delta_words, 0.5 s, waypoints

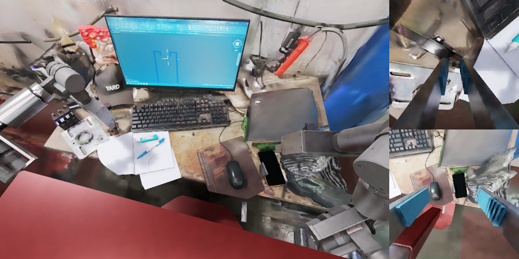R 280 465 217, 1 94 35, 100 0 -3, 74. L -354 666 422, 10 99 3, 81 -6 -58, 18. Base. Head 15 60. Camera 724, 1 86 51, 100 -1 0

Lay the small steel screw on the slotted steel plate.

R right 0 tipaway 0 L left 82 down 7 away 5 tipaway 3 cw 1 tipleft 2 close 18 B500500502 E500500
